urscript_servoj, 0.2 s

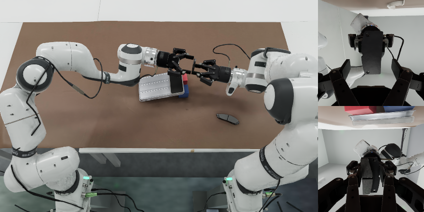R joints 7 7 -12 -144 100 92 29, 478 -179 163, 22 97 0, -97 22 1, 39. L joints 18 56 -70 -105 -64 141 -49, 481 -162 193, -22 -98 -1, 98 -22 0, 82. Camera -154 -19 1092, 43 1 -90, 0 -100 -1
servoj([0.1232, 0.1287, -0.2057, -2.5201, 1.7388, 1.6048, 0.4977]) # right
rq_move(141) # right
servoj([0.3059, 0.9788, -1.2200, -1.8353, -1.1089, 2.4647, -0.8570]) # left
rq_move(18) # left

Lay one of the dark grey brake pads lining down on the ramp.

servoj([0.1236, 0.1375, -0.2033, -2.5113, 1.7396, 1.6042, 0.4935]) # right
rq_move(255) # right
servoj([0.3035, 0.9989, -1.2266, -1.8239, -1.1119, 2.4656, -0.8490]) # left
rq_move(19) # left
